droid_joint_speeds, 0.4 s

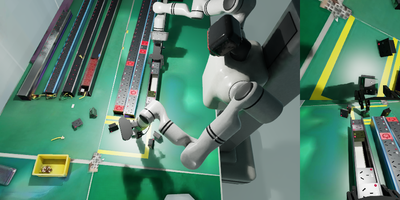R joints 28 90 -86 -43 -101 -90 71, 322 -262 70, 1 57 -82, 100 -1 0, 61. L joints -32 -103 110 85 141 79 121, 384 170 49, 26 -14 -95, 37 -90 24, 49. Camera 262 546 1014, 6 -51 -86, -99 -11 0

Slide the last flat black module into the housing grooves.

[0.00, 0.00, 0.00, 0.00, 0.00, 0.00, 0.00, 0.67, 0.13, 0.00, -0.34, -0.19, -0.31, -0.06, -0.59, 0.20]
